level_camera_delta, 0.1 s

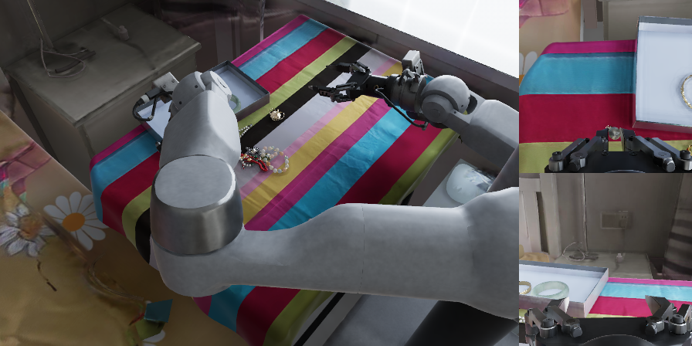R 147 728 869, -82 24 52, 53 0 85, 88. L -204 790 672, -36 87 34, 68 0 73, 13. Camera 841, 0 79 62, 100 0 0

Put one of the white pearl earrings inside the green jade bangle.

L539486550501511500497
